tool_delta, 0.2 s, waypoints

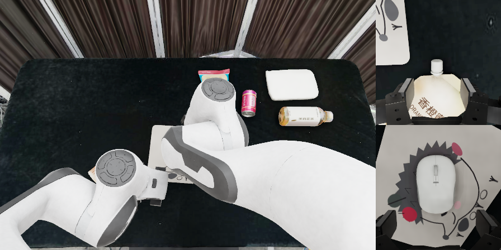R 11 774 237, -16 98 -7, 35 -1 -94, 85. L -142 770 98, -6 100 1, -11 0 -99, 50. Camera 874, 0 93 37, 100 0 0

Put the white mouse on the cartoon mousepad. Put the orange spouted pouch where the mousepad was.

done
